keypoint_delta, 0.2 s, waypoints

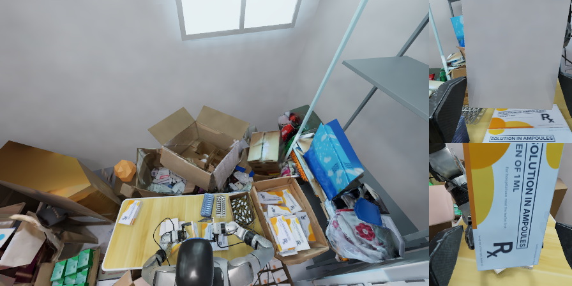R -104 947 242, -100 0 -8, -8 -21 97, 81. L -138 988 249, 94 -31 16, 22 17 -96, 75. Camera 1125, -2 74 67, 100 3 0

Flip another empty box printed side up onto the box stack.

R492499501501504495499500504 L500500500498498510502502490
